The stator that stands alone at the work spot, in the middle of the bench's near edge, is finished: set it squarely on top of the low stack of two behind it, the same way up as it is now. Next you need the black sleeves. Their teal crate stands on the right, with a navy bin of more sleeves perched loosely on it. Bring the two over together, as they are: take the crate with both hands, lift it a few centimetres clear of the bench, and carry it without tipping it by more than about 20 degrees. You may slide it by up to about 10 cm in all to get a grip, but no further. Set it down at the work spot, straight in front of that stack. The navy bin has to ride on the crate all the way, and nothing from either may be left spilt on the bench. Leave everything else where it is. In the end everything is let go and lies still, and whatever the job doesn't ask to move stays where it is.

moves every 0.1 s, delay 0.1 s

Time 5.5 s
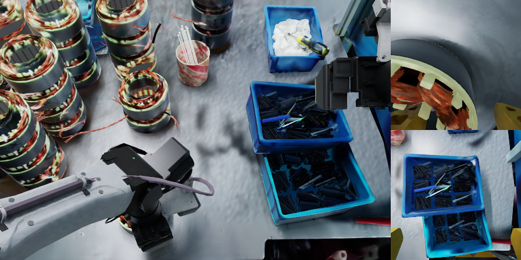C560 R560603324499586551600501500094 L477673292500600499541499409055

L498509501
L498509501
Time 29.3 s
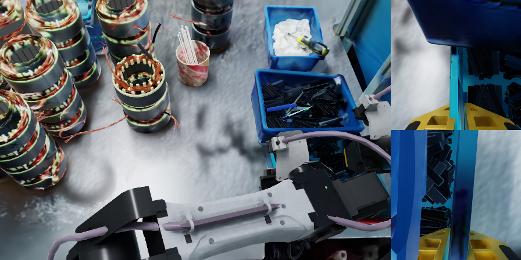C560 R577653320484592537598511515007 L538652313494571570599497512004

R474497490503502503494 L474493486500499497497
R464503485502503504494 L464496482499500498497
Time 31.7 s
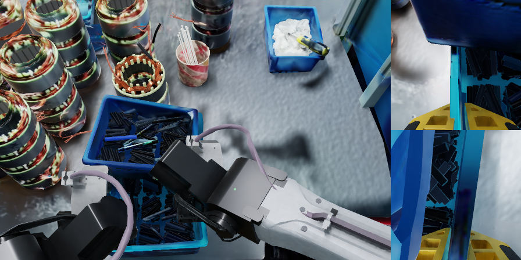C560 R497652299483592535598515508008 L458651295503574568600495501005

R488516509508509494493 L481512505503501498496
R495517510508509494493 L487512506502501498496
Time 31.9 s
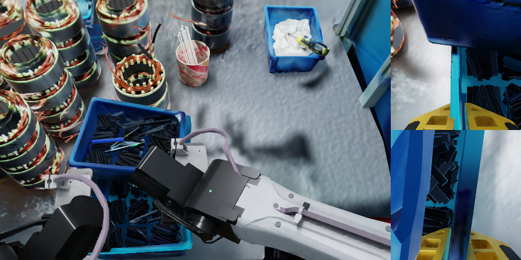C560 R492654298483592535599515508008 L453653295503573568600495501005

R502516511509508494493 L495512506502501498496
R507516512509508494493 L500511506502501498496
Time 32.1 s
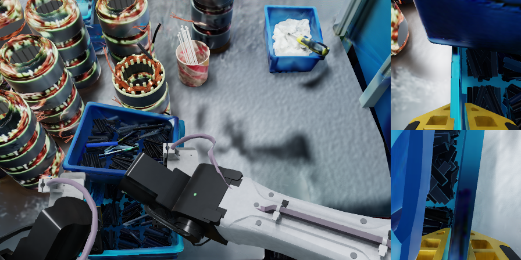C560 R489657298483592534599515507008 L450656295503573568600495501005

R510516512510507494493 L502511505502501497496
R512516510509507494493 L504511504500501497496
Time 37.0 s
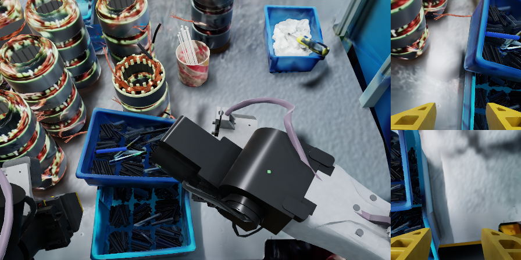C560 R511628300501589546599505489042 L443634292506571570597479513042

R484486492497486506500 L499493503502514515500
R484487491497486506500 L498494503502512514500
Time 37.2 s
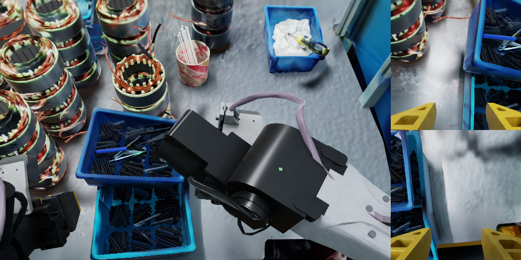C560 R512627300500589546599505490042 L443633292507572569597480511042

R483487492497487507500 L497493503503510514500
R483487492497487507500 L496493503503509514500
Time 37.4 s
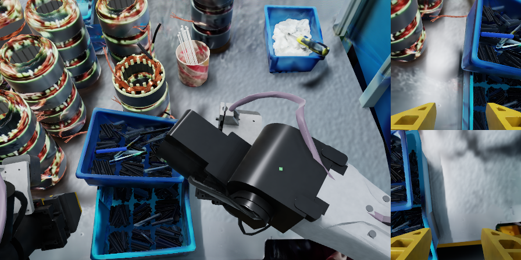C560 R511627300499589546599506490042 L444633292508572569598480509042

R486490492497488506500 L496494503503508513500
R489494492498490504500 L495496502502507512500
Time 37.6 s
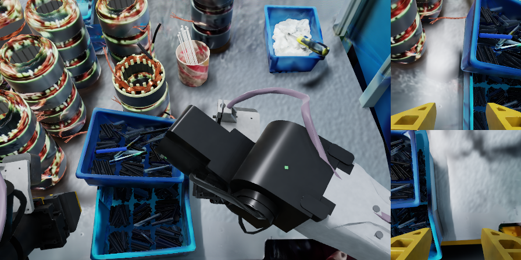C560 R510625300496589545599508494042 L444632292508571569598482507042

R492497494498493502500 L496498501502506510500
R495499497499495501500 L497499501501505508500
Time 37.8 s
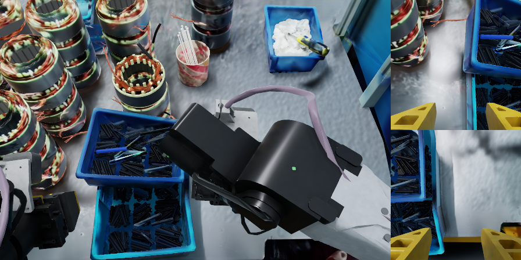C560 R509624299492589544599510498042 L443632293506571570599486506042

R497500498 L499499500501504506500
L500500500500503504500
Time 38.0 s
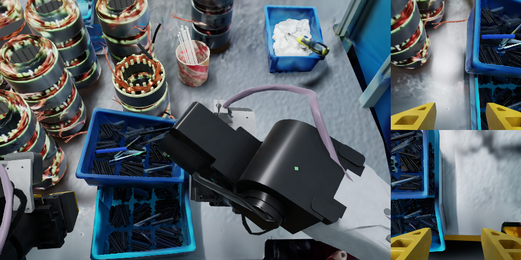C560 R508624298490590543599510500042 L443632293505571570599489503042

hold
hold
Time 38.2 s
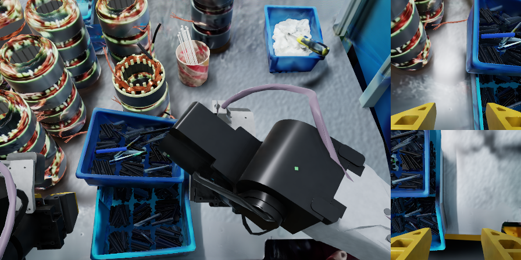C560 R508624298490590543599511501042 L443632293505571570600492502042

hold
hold
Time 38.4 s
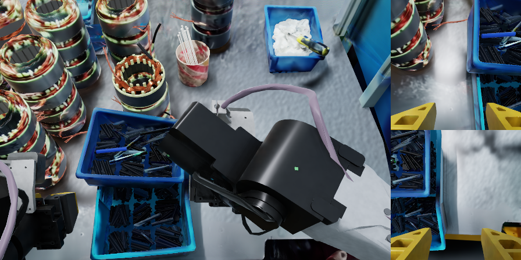C560 R508624298490590543599511501042 L443632293504571570600493501042

hold
hold
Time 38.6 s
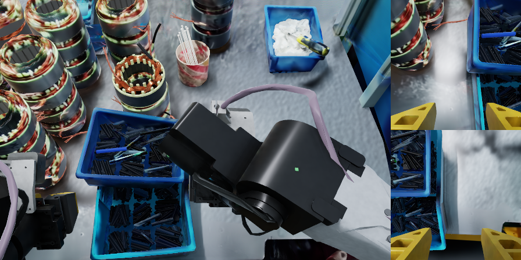C560 R508624298490590543599511501042 L443632293504571570600493501042

hold
hold
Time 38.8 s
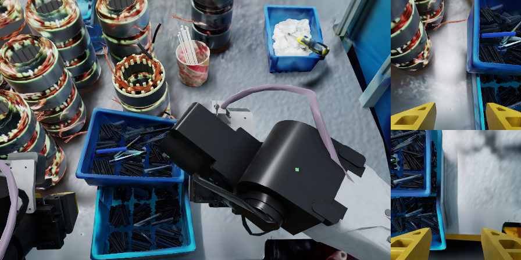C560 R508624298489590543599511502042 L443632293504571570600493501042

hold
hold
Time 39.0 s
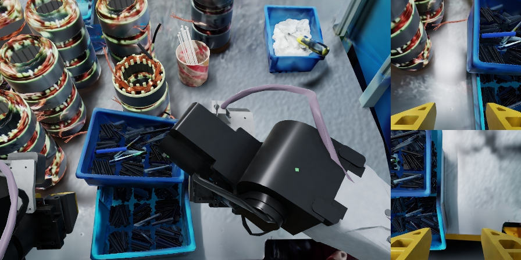C560 R508624298489590543599511502042 L443632293504571570600493501042

hold
hold
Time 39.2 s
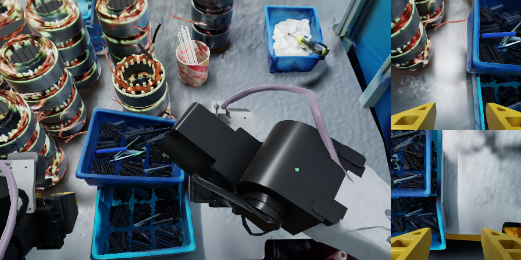C560 R508624298489590543599511502042 L443632293504571570600493501042

hold
hold
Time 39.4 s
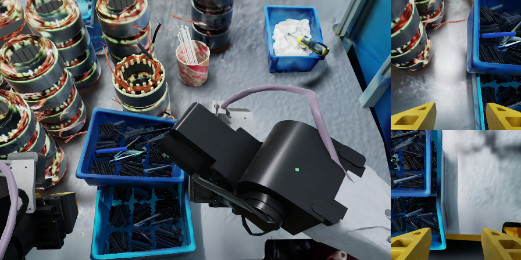C560 R508624298489590543599511501042 L443632293504571570600493501042

hold
hold
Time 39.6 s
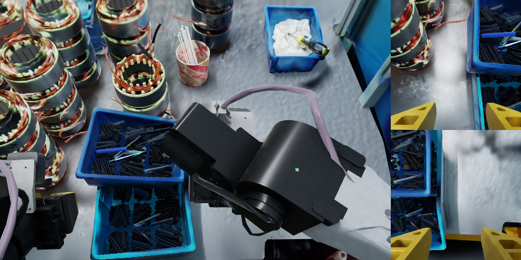C560 R508624298490590543599511501042 L443632293504571570600493501042

done
